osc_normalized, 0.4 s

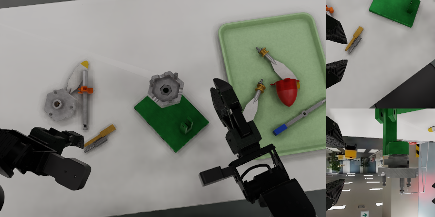R 478 -97 146, 95 32 0, 0 0 100, 60. L 352 230 117, 11 -29 -95, -83 49 -25, 32. Camera 151 55 1082, 28 -3 -96, -10 -99 0

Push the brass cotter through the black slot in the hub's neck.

[-0.003, -0.001, -0.005, 0.002, 0.004, 0.000, -0.27, 0.018, -0.016, -0.014, 0.027, -0.014, -0.129, 0.34]
